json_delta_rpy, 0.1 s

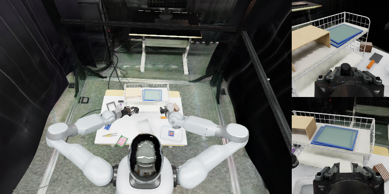R 555 -134 255, 72 19 -67, 26 -97 0, 28. L 569 80 198, 56 -65 -51, -75 -66 1, 24. Camera -140 5 1406, 57 0 -82, 1 -100 1

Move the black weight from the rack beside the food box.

{"left": {"position": {"x": -0.2, "y": 3.7, "z": -6.2}, "rotation": {"roll": -0.3, "pitch": -0.4, "yaw": -0.3}, "grip": 0.10}}
